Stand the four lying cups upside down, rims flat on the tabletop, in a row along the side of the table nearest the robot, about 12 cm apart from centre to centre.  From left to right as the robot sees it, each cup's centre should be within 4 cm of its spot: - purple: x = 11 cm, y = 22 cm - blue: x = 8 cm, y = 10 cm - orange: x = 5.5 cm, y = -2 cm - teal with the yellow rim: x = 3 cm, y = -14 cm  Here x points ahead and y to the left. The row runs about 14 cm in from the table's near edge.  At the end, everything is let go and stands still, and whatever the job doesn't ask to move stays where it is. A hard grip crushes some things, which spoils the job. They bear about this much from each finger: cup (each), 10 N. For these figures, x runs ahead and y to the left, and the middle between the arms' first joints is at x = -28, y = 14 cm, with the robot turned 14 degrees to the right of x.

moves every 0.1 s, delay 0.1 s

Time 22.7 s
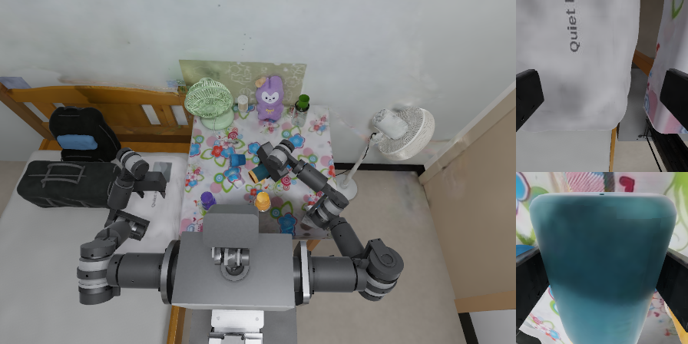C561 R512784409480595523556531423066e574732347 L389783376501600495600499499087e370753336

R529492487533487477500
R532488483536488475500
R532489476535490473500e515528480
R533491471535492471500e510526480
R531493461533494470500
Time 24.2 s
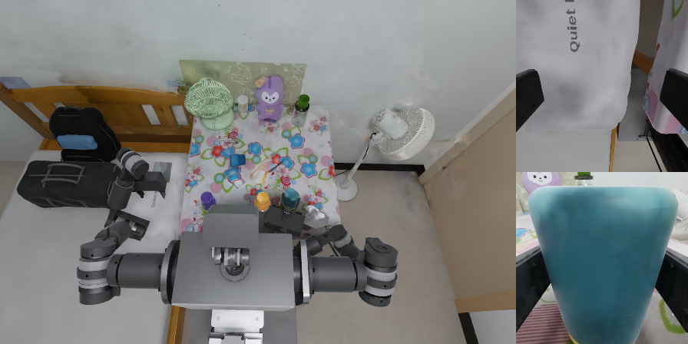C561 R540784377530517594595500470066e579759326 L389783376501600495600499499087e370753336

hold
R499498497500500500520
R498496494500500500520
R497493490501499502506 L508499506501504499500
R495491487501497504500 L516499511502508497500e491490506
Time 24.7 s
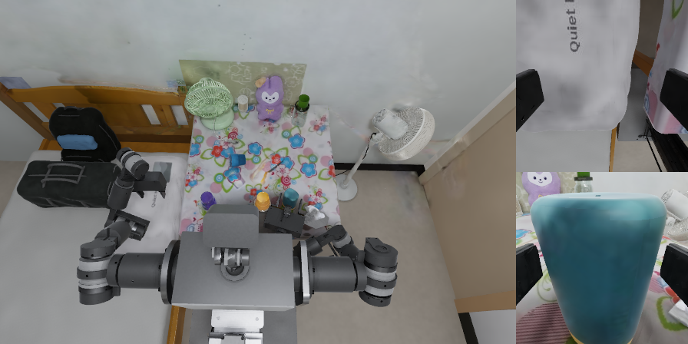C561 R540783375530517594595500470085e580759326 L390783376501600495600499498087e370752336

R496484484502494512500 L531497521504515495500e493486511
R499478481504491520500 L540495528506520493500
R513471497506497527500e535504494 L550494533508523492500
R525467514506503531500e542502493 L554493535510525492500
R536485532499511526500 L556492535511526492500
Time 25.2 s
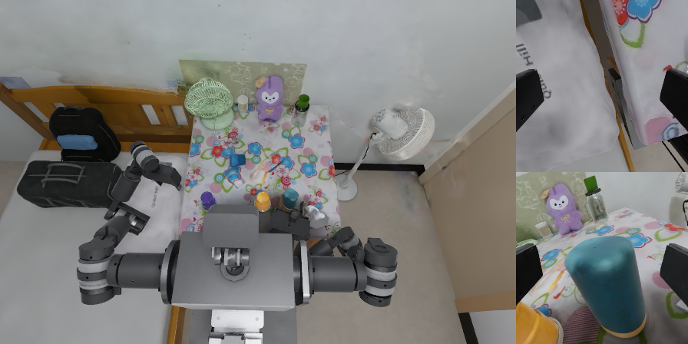C561 R541772370516517597591535479085e588760325 L409781389512599503593490464087e372746343

R540504543491517519500 L557493535511525493500
R542514542483519517500 L557493535511525494500
R542517538477519518500 L557492534512525494500
R543517528474518521500e515498497 L557492533513525494500
R544515519473516524500e515499495 L558493533513525494500
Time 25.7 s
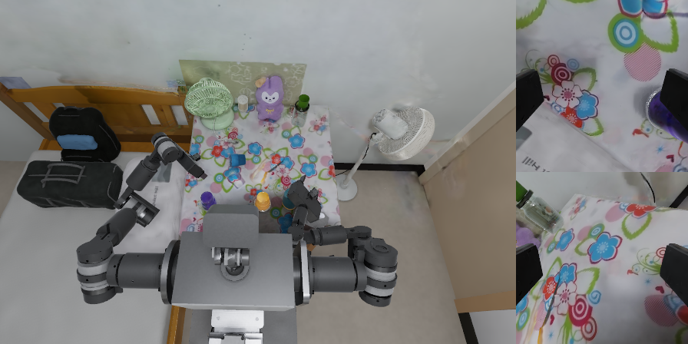C561 R563776389533550580561554441085e602756325 L440778407529595513563492423087e383739351

R543511504472513527500 L558495533514524495493
R543505493473511528500 L558496532515524495493
R542498481476509530500 L553502529513521496500
R541493473478508531500 L549508526511517497500
R536489470481507528500e517499492 L531514517507510498500
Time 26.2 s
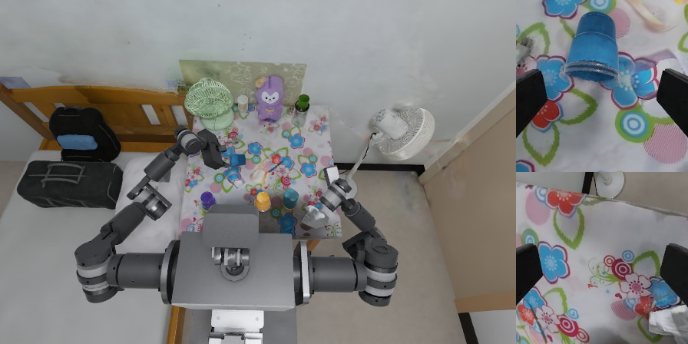C561 R586779386508592539520537409085e613755322 L469778423544588520525510404081e396731356

R531487470484506526500e515498495 L516517508502503499500
R522490477488504519500 L506511503e500495502
R516492484492502512500 L503502501e495494503
R507496492496501506500
R502499498
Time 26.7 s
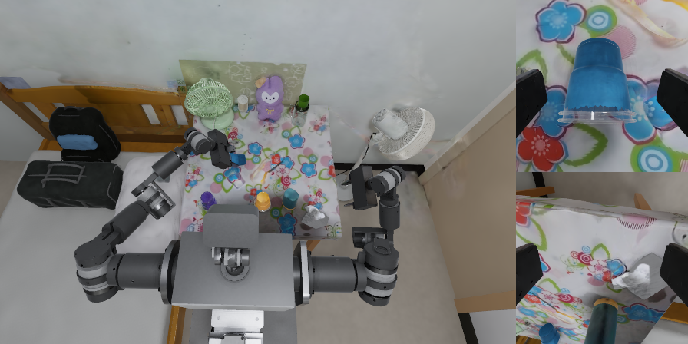C561 R598774374476595518502519402085e620753320 L476783426546586521519513403081e401728357

hold
hold
L503508503
L506516507
L509522507
L510525507
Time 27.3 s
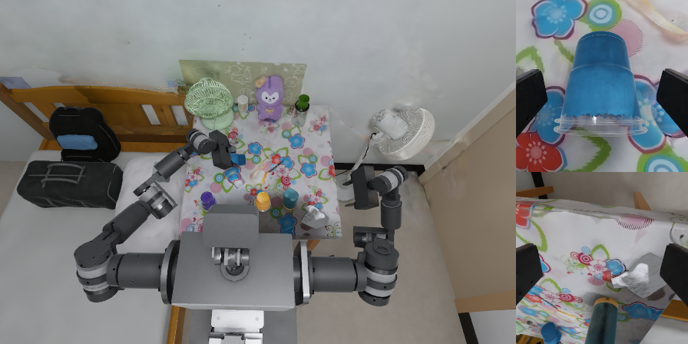C561 R599774374476595518502519402085e621753319 L477788428546586521519513403081e403727357

L509520505
L507513503e505495501
L504509502e500495502
L502507502e500497501
L502503501e499500500
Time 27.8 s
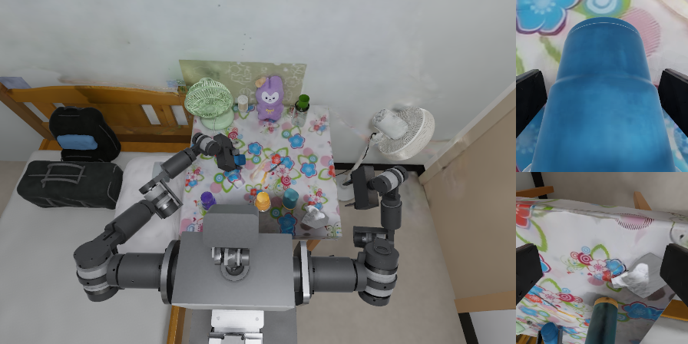C561 R599774374476595518502519402085e621753319 L480796430546586521519513403081e408724357

Le496503500
Le495504500
Le495504500
Le495504500
L500500500501500500480e495504500
L500500500501500500480e494503500
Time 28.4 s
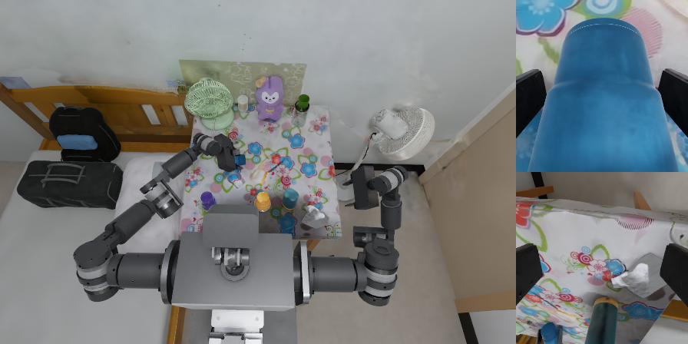C561 R599774374476595518502519402085e621753319 L481796430546586521519514403075e409723357

L499500500500500500492
hold
hold
hold
hold
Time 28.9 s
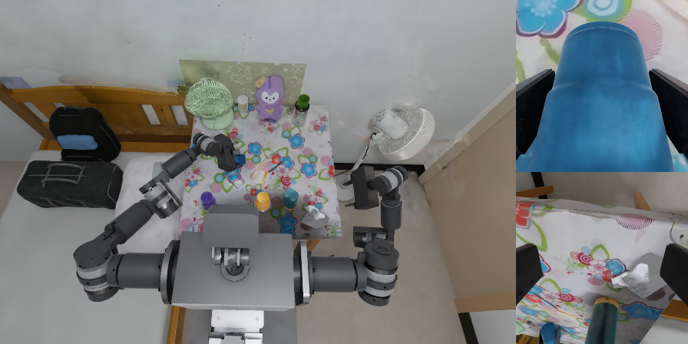C561 R599774374476595518502519402085e621753319 L481796430546586521519514403063e409724357

L500500500500500500505
L500500500500500500505
L500500500500500499495
L500500500500500500493
hold
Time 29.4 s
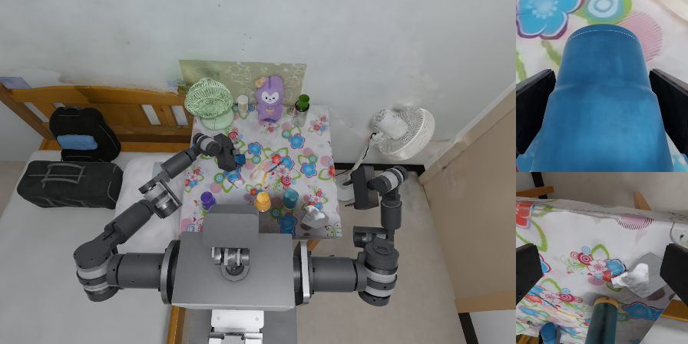C561 R599774374476595518502519402085e621753319 L481796430547586521519514403063e408724357

hold
hold
hold
L500500500500500500506
L500500500500500500506
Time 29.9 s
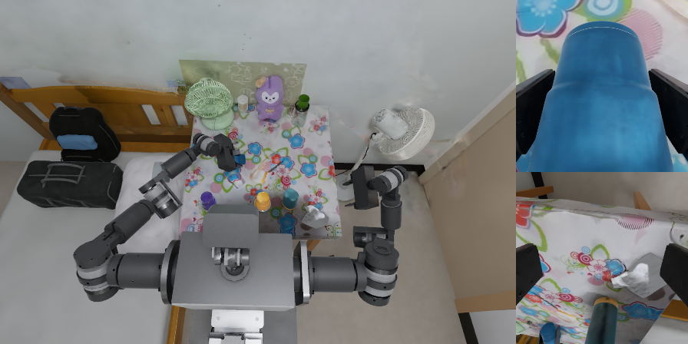C561 R599774374476595518502519402085e621753319 L481796430546586521519514403064e408724357

L500500500500500500495
L500500500500500500492
hold
hold
hold
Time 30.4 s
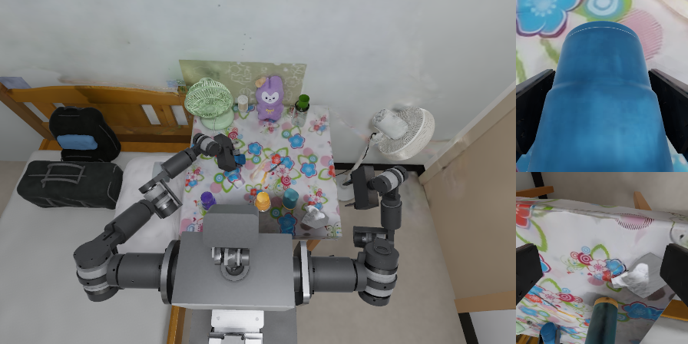C561 R599774374476595518502519402085e621753319 L481796430546586521519514403062e408723357

hold
L500490500
L500480500
L500474500
L500472500
L500483500
L499495500
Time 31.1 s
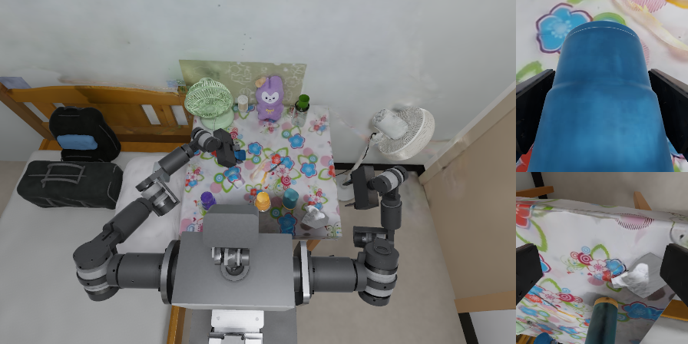C561 R599774374476595518502519402085e621753319 L482785430547586522519514403062e406721358

hold
hold
hold
L492500493498501500500
L485500487497503499500
L471500475495505499500
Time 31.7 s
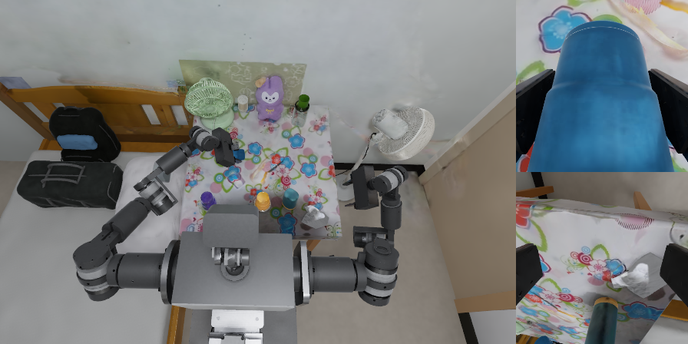C561 R599774374476595518502519402085e621753319 L480784429547586520518513402062e402722358

L461500465494506500500
L452502459494506500500
L450503455494506499500
L456511460495505499500
L464518467496504500500
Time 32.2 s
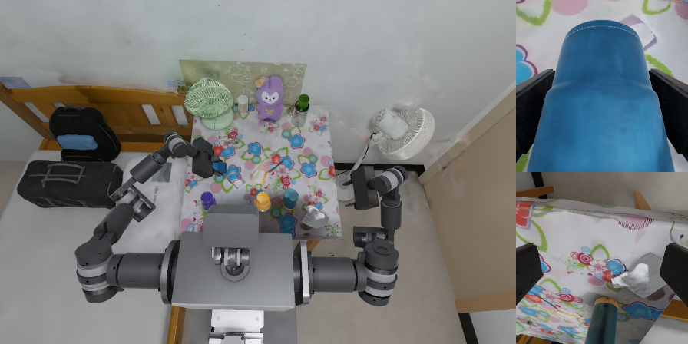C561 R599774374476595518502519402085e621753319 L458785409550586506507503400062e380733354

L481522482498502500500
L494524495
L499519499
L500513500
L501506500
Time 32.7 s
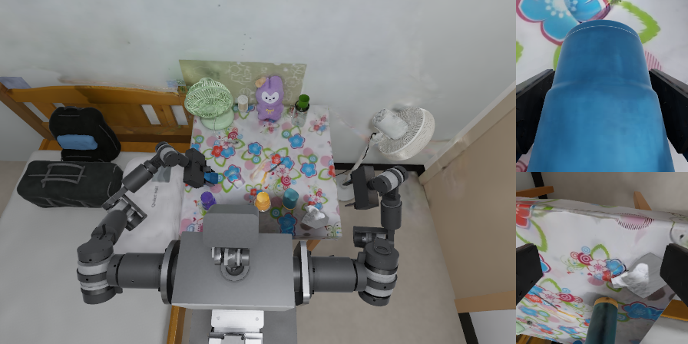C561 R599774374476595518502519402085e621753319 L450795403550587502505500400062e371739348

hold
hold
hold
L498496501500500500525
L497493500500500500525
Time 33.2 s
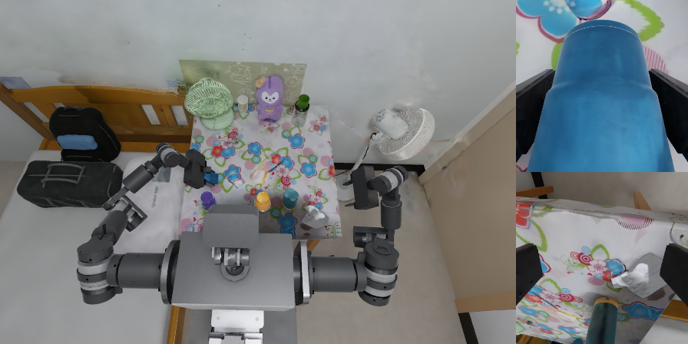C561 R599774374476595518502519402085e621753319 L450796403550587502505500400070e372739348

L498486500500500502508
L499480500500501504500
L505476500502501517500
L510475499503501528500
L508484500506501535500
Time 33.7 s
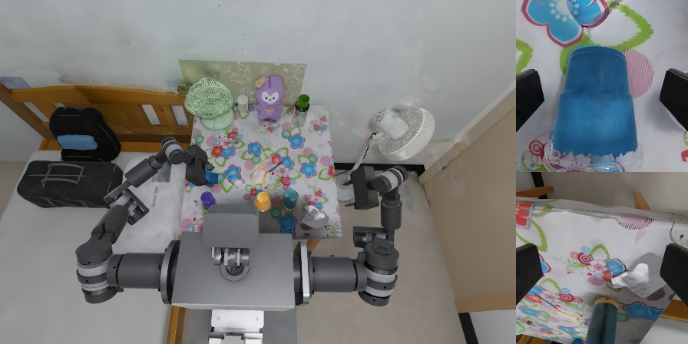C561 R599774374476595518502519402085e621753319 L451787402534594503504501400086e378732353

L503497500507500539500e581477512
L502501499506500531490e570493500
L503500497504499520490
L500501499502499510495
hold
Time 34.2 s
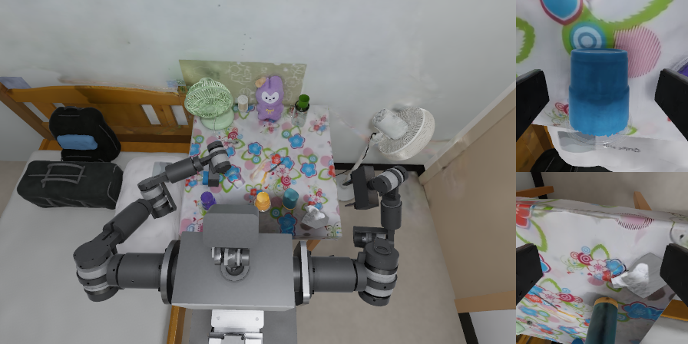C561 R599774374476595518502519402085e621753319 L453786402484598512501513401078e408722358

hold
hold
hold
L495506502
L491512505501502500500
L493517505
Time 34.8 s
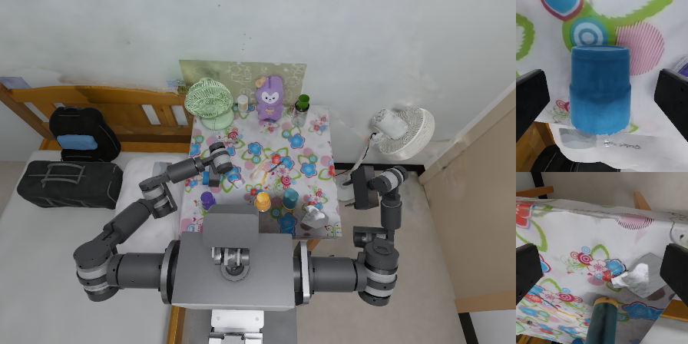C561 R599774374476595518502519402085e621753319 L451787403482598513501514401078e409723358

L496521503e505522491
L498517502e509523490
L499513500
L499509501
L499507501
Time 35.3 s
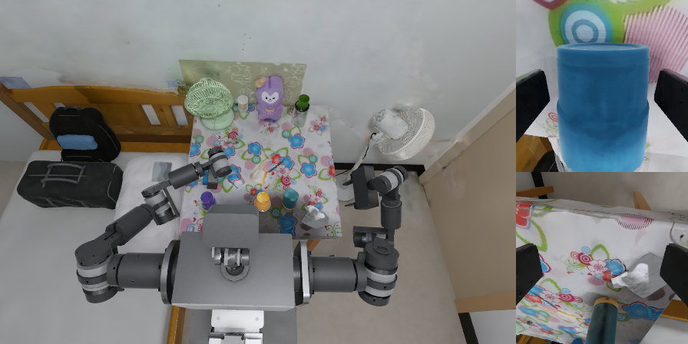C561 R599774374476595518502519402085e621753319 L449795404482597514500514401078e409730355

L500504501e505506496
Le505505497
hold
hold
hold
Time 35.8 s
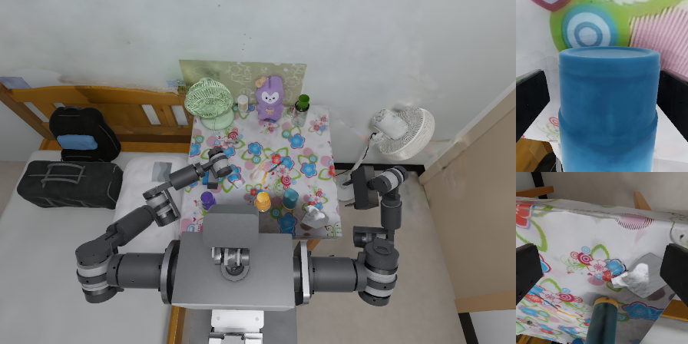C561 R599774374476595518502519402085e621753319 L450797405483597515500515401077e409732354

L500500500500500500481
L500500500500500500481
L500500500500500500492
hold
hold
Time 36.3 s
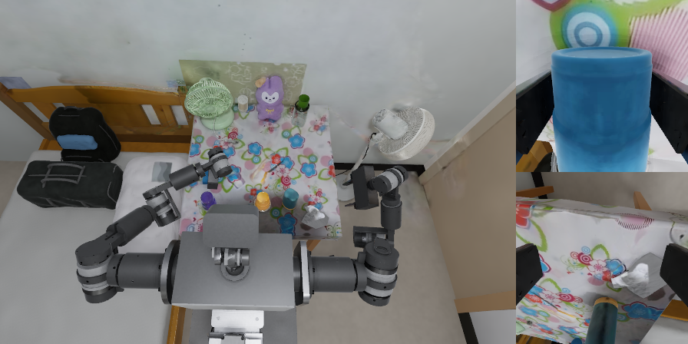C561 R599774374476595518502519402085e621753319 L450797405483597515500515401060e409731354

hold
L500490500
L500480500
L500474500
L500471500
L500482500
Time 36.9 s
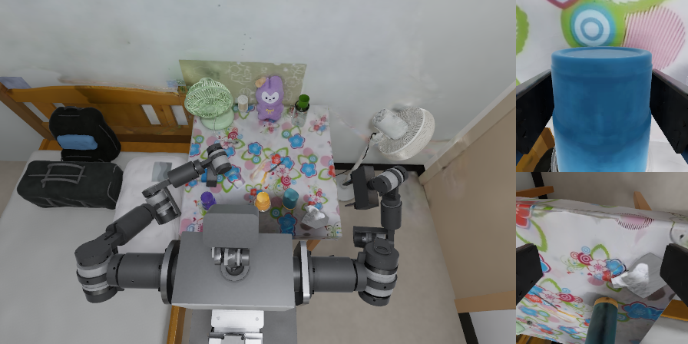C561 R599774374476595518502519402085e621753319 L449789404482597514500514401060e409729355

L500495500
hold
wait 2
L505500502504498496500
L510500504508497492500
L517499506514494485500
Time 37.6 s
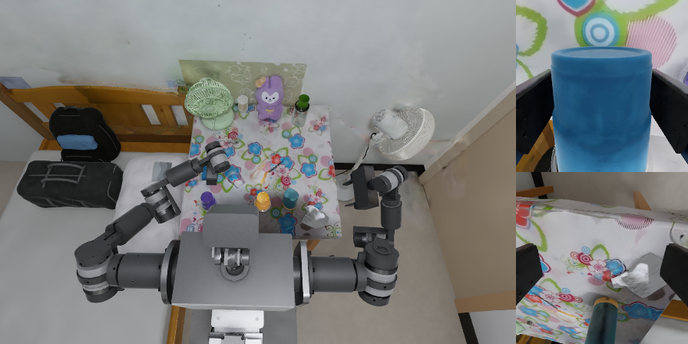C561 R599774374476595518502519402085e621753319 L451785405486597518502518402060e407731354

L524498507520492479500
L526496505524490474500
L527493503526488471500e478562455
L524493498525487470500e486564441
L521493494524486470500
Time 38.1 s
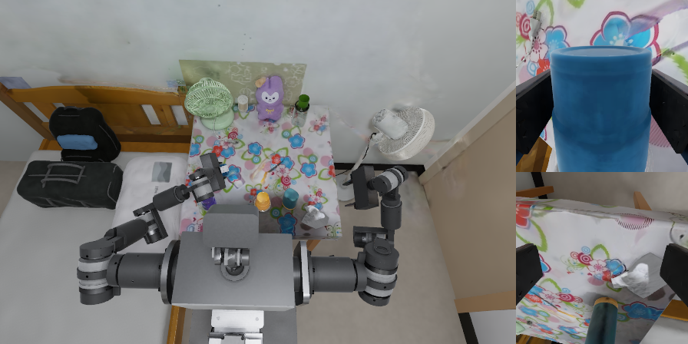C561 R599774374476595518502519402085e621753319 L464782408521580556535547419060e395753340

L517494489522486472500
L516495484521486473500e504542416
L514495479519486474500e516534407
L511495474517487476500
L511494469516487478500
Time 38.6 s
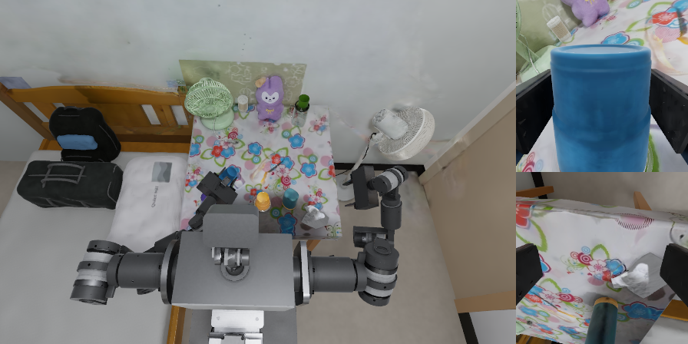C561 R599774374476595518502519402085e621753319 L472778401532537587579541454060e395775301

L511494466515487479500e523500436
L512497462513488479500e521497452
L512502458511488478500
L510510464507490482500
L508518471505493487500
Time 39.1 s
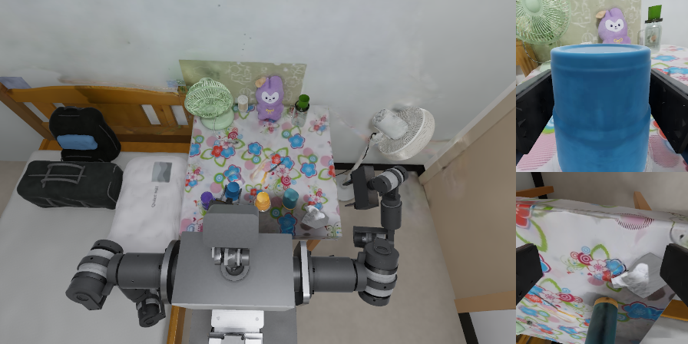C561 R599774374476595518502519402085e621753319 L478777382518505598598509481060e403776276

L503521485502497493500
L501520496e505498496
L500516500e506498495
L501513499
L501506500
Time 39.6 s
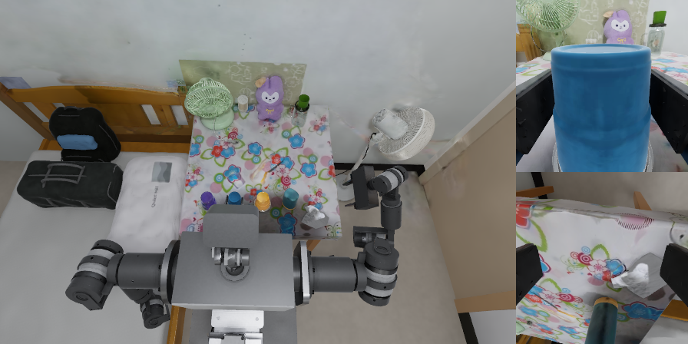C561 R599774374476595518502519402085e621753319 L479787376514501599599501486060e406775275

hold
hold
hold
L500498497500500500527
L499496494500500500527
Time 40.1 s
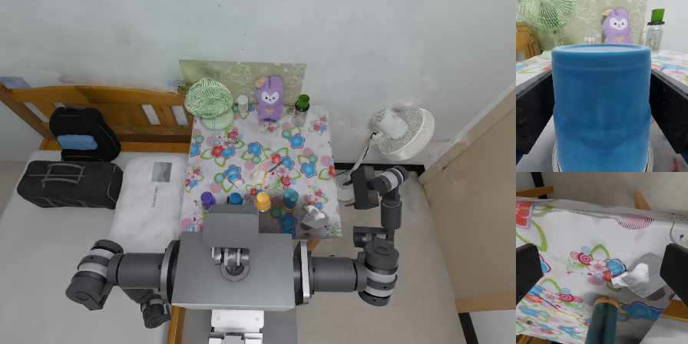C561 R599774374476595518502519402085e621753319 L479788376514501599599501486069e406775274

L498491488500500500509
L498488483
L497479475e499493469
L496470469e499490460
L498473474
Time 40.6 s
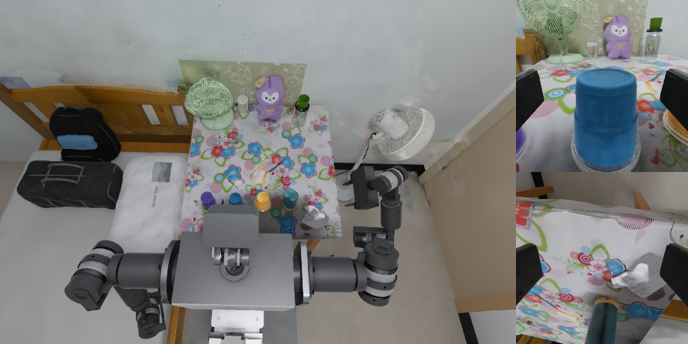C561 R599774374476595518502519402085e621753319 L477779367513500599599501487087e405773266

L499479482
L500489491
L500497497e502497493
Le502498495
hold
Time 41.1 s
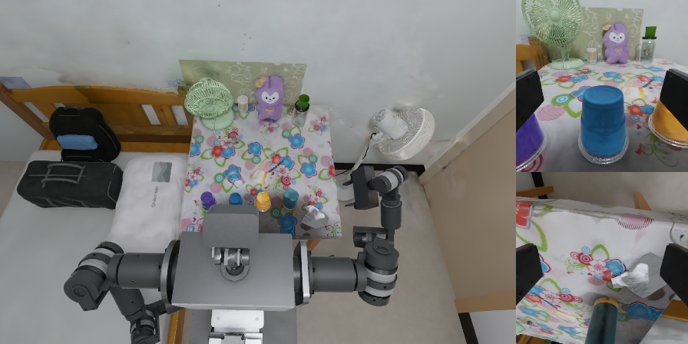C561 R599774374476595518502519402085e621753319 L477772360514501599599501486087e405771257

hold
hold
hold
hold
hold
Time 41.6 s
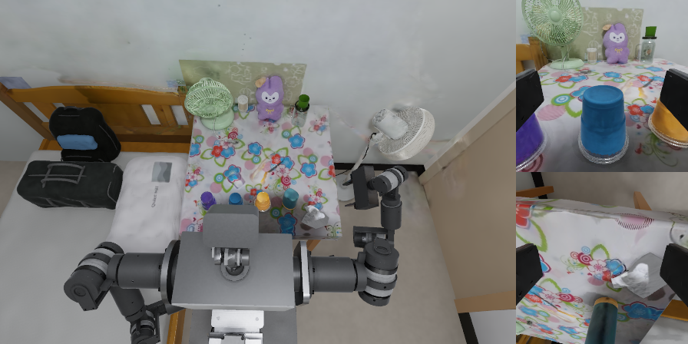C561 R599774374476595518502519402085e621753319 L477772360514501599599501486087e405770257

hold
hold
hold
hold
hold
